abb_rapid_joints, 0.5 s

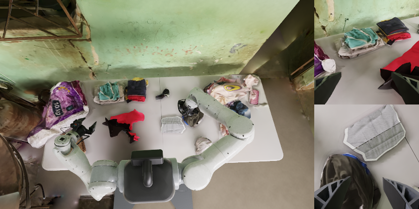R joints 24 -34 -44 -99 3 -20 59, 403 -252 158, -1 8 -100, 55 83 6, 50. L joints 102 -73 -140 -114 19 37 -83, 349 405 191, 73 -31 -61, -39 -92 -1, 80. Camera -2 -40 1321, 37 -1 -93, -4 -100 -1
T_ROB_R: MoveAbsJ [23.9,-34.3,-43.6,-99.3,3.2,-19.6,59.2], vmax, fine, tool0;
T_ROB_R: g_MoveTo 49.7;
T_ROB_L: MoveAbsJ [102.4,-72.6,-140.0,-113.7,18.7,37.2,-83.4], vmax, fine, tool0;
T_ROB_L: g_MoveTo 79.6;

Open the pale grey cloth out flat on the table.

T_ROB_R: MoveAbsJ [24.1,-35.7,-42.0,-98.6,12.0,-10.9,61.8], vmax, fine, tool0;
T_ROB_R: g_MoveTo 49.6;
